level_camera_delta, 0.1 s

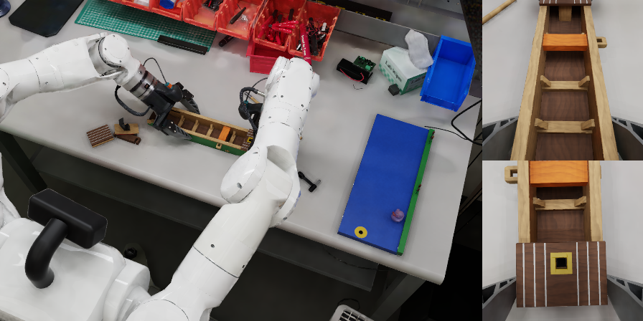R 47 1143 726, -24 97 8, 35 1 94, 68. L -134 1158 792, 66 71 -25, -34 0 -94, 66. Camera 1181, 0 86 51, 100 0 0

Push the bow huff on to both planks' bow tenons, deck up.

R500500500500500500459 L500500500500500500459
